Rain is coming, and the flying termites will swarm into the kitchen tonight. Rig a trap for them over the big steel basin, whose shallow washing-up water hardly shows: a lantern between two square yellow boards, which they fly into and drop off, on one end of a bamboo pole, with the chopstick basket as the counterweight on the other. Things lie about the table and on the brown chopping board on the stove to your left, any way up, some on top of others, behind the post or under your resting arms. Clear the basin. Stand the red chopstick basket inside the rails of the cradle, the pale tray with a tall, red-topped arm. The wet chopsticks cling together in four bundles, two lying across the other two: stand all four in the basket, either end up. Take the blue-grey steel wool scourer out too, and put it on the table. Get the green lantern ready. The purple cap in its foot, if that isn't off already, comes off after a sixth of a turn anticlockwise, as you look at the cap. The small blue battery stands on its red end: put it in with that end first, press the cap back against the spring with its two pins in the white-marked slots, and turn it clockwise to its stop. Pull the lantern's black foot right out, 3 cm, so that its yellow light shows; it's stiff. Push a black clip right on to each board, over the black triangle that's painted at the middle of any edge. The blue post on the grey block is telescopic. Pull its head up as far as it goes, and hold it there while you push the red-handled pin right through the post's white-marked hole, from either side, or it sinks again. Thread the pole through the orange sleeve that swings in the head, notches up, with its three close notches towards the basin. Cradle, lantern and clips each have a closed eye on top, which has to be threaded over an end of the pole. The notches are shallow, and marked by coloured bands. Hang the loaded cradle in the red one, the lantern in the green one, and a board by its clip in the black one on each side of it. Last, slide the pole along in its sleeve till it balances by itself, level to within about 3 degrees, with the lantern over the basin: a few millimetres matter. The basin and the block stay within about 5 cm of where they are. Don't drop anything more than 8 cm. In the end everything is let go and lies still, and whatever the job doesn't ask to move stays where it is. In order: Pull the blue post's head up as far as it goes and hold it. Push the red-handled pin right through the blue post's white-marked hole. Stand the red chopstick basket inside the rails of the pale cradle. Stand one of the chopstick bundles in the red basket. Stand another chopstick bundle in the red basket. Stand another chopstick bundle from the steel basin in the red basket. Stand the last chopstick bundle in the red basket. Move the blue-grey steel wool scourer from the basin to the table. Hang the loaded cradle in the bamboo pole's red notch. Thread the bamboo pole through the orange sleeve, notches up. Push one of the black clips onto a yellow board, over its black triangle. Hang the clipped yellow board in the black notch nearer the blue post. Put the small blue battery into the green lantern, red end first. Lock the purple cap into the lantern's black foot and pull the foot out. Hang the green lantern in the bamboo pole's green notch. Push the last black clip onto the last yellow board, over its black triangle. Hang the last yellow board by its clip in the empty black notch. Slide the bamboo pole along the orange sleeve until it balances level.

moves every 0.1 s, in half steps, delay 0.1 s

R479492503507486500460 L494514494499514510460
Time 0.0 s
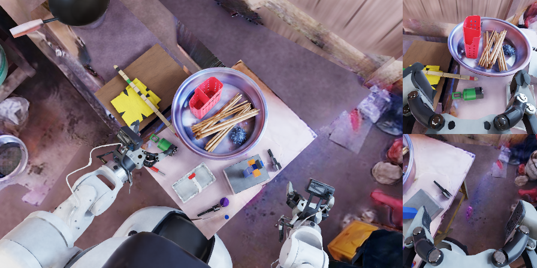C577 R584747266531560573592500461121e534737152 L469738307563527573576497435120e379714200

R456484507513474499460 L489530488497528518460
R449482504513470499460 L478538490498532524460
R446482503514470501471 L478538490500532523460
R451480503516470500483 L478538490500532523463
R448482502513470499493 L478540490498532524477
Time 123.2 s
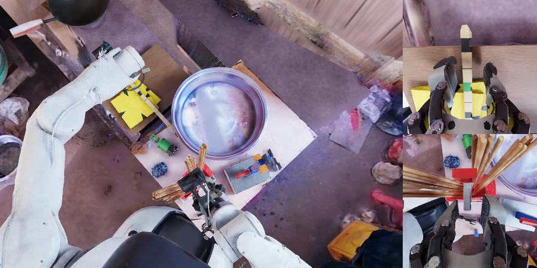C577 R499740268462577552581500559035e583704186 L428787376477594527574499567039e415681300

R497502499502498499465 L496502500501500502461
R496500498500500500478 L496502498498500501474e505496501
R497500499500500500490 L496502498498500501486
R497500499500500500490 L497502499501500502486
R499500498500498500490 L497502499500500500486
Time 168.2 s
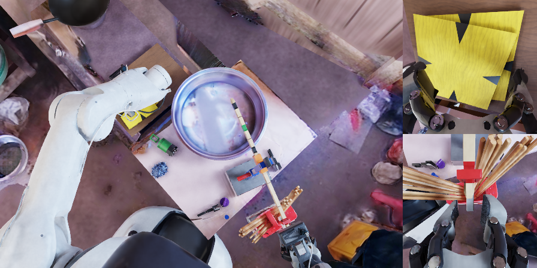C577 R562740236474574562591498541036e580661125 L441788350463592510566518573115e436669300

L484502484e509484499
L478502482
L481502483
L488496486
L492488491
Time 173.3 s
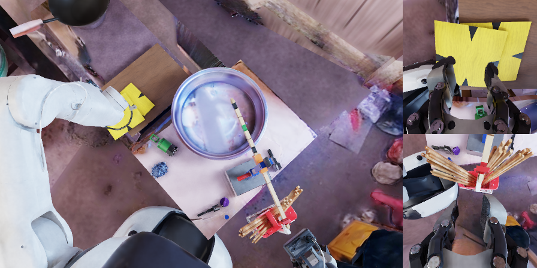C577 R561721228465584541578502563036e579660126 L424774336489595530570486570033e411640298

R468462525490464494500 L471484477520504470495
R460468527490464494500 L467488475520504470500
R448478530490462494500 L461492467520504470500
R441482534493462495500 L461494465521504472500
R431492533494462497500 L458496462519504473500
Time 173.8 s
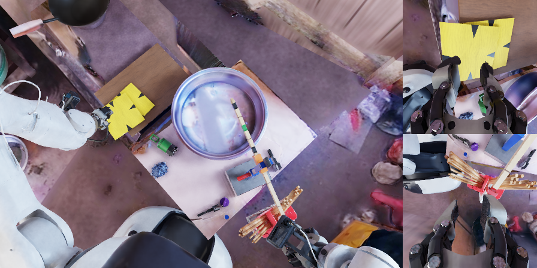C577 R551715234459589519555507583036e591676147 L417771331517586548566454559029e393639293

R434498529491462492500e524456599 L459500464519504473500e437528479
R455498521494474494500 L467502475512500484500e457522485
R458502519497478495500 L471506477510500485500
R446510522494472494500 L477502481518504478500
R448512518494474494500 L467510479512500484500
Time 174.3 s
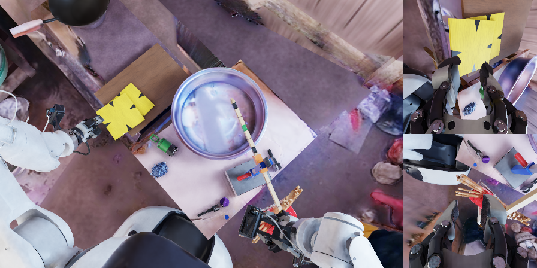C577 R537716239460592503532511594036e594672167 L411770324536572559556433548029e380645288

R452514521494474494500 L471514486512500484500
R445520525496470493500e490476587 L479512496518504478500e421558446
R453518518497476495500 L476512495513502483500e423552443
R456522516498476492500 L482514505515500482500
R450532522498472489500 L489514513519504477500
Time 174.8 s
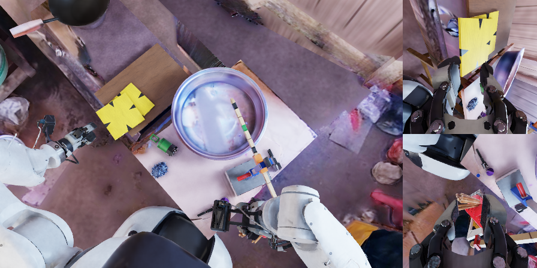C577 R525721244466594492512512599036e592668187 L407773321549558565546420537029e365659275

R454528517498476492500e477472569 L484514512515500482500
R460534514499476491500e474468563 L480516518515498482500
R463542519503472485500 L492518523518502476500
R461536513501476490500 L487518526517498481500e483602399
R465542511503478489500 L493518532517498481500e508602426
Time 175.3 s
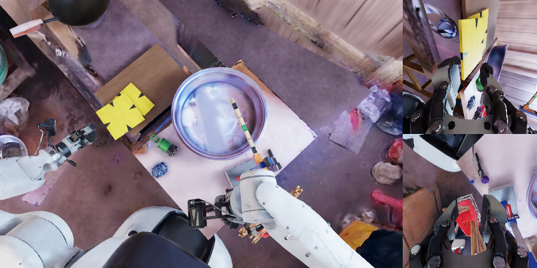C577 R514729248477596486490512599036e585665203 L406779322561540569531408525029e354681253

R465554515505476485500e462488559 L496522537519500477500
R466548508503478489500e463476551 L496522533517500481500
R482552508505480485500 L498524533516500484500
R484562512509480483500 L499526538517502481500e570608485
R479564503506480487500 L499530535515500482500e584608493
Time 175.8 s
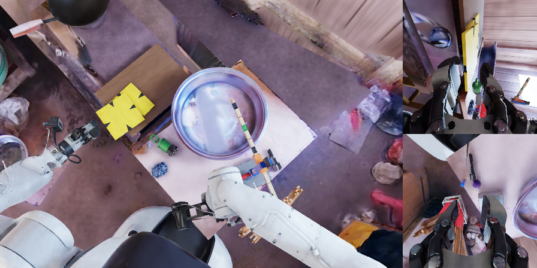C577 R508741252490599489475508597036e578665214 L406784327568521570517402512029e360701243

R486566499506484487500e468502532 L490512531510494490500
R496572498506486487500e470498529 L491500521505494497500
R505566497508486486500 L493496508
R510566494507492489500 L495498503
R511566487507494492500 L493496504e510512485
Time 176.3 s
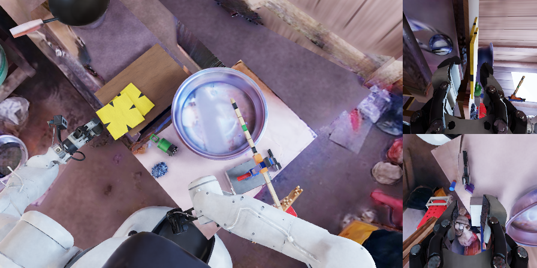C577 R507759253503600497463504593036e572669221 L407787331569512571510401507029e369714242

R513560486505496493500e491514508 L493498504e511514482
R506536487e490494510 L491496505
R510526494503498494500
R511528498506498494500
R509530492 Le512514484
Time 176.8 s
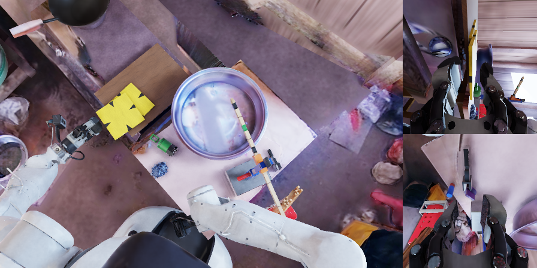C577 R510768251508600502461502592036e570672222 L406786332568512572510401507029e370715240

R507524492501498497500 Le513516483
R506520494 L498498504
R504516495503500498500
R505516497
R504516495501500497500e496500505
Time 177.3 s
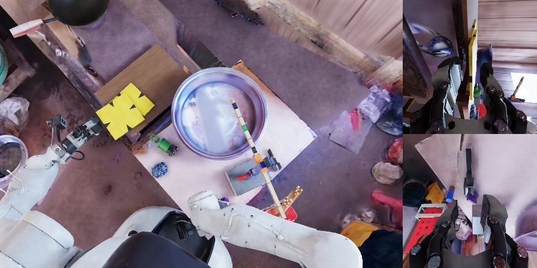C577 R512774250510599504460500592036e570676222 L406786331568512572510401507029e372717238

R504516495e494500506 Le514514488
R503510498501498497500 Le515514487
R503504501 L495496503
hold
hold
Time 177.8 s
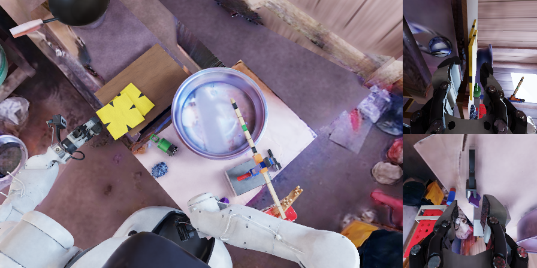C577 R512776250511599504460500592036e570676222 L406786332568512572510401507029e373718237

hold
hold
hold
hold
hold
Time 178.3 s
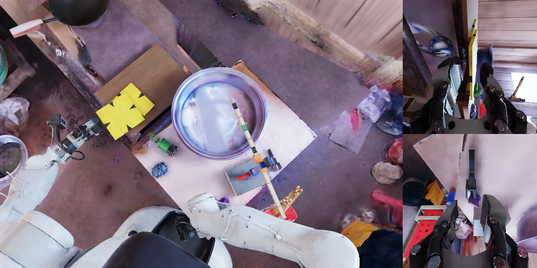C577 R512776250511599504460500592036e569676222 L406786331568512572510401507029e373718237

hold
R504518502 L513502511
R506530506 L524502518
R505534501 L529500523
R503528501 L525500516
R502522499 L521500513e518514499
